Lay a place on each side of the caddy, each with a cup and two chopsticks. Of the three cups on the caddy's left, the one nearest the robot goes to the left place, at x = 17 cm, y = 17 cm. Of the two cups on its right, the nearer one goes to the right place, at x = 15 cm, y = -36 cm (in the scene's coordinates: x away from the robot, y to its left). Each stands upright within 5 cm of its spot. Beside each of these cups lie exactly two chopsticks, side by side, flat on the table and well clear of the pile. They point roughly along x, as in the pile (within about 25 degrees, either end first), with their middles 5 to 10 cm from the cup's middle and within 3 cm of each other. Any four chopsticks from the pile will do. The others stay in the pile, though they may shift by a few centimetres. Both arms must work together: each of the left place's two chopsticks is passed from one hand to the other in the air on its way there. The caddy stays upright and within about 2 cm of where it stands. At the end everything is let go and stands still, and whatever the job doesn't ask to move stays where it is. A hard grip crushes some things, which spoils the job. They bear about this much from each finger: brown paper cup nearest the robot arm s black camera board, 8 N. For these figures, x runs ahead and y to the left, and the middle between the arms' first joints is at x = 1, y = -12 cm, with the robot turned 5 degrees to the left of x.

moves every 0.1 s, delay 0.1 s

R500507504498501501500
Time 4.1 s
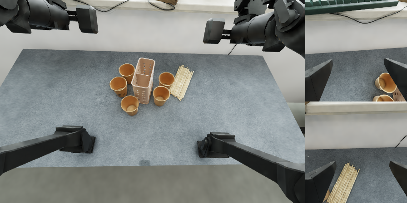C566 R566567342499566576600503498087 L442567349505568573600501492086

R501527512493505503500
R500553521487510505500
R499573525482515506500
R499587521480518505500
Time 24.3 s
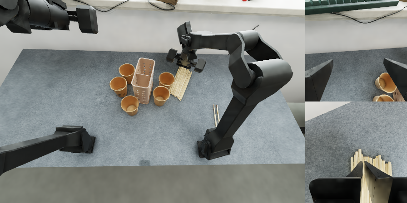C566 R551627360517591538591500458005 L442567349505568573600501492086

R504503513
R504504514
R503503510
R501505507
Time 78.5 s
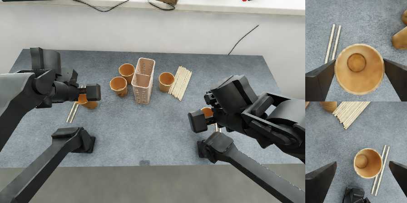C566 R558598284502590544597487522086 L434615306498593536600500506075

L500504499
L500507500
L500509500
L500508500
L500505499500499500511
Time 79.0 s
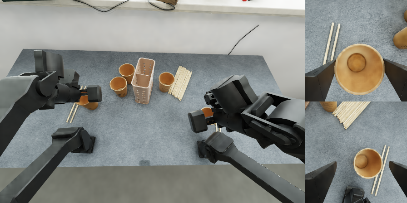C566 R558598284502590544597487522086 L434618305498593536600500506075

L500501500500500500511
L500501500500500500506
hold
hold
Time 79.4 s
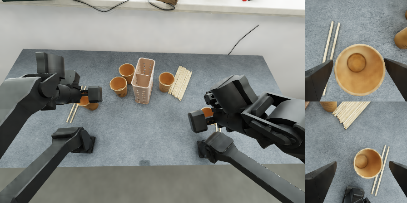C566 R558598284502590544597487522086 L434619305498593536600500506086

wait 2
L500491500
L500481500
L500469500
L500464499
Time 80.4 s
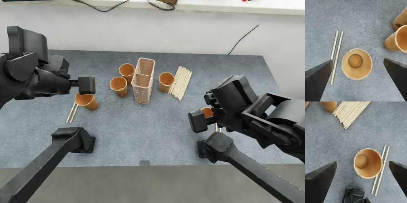C566 R558598284502590544597487522086 L434601306498593537600500506086

hold
hold
hold
hold
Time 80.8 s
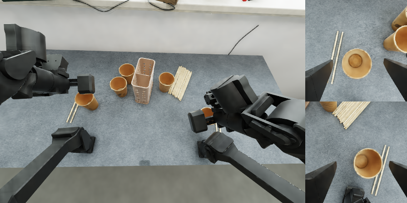C566 R558598284502590544597487522086 L434601305498593537600500506086

hold
hold
hold
hold
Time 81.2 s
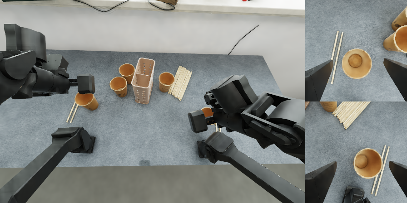C566 R558598284502590544597487522086 L434601305498593537600500506086

hold
hold
hold
hold
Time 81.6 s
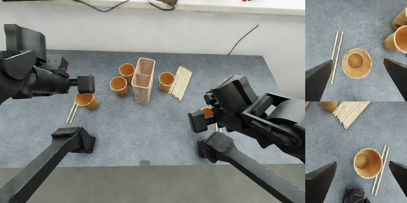C566 R558598284502590544597487522086 L434601305498593537600500506086

done
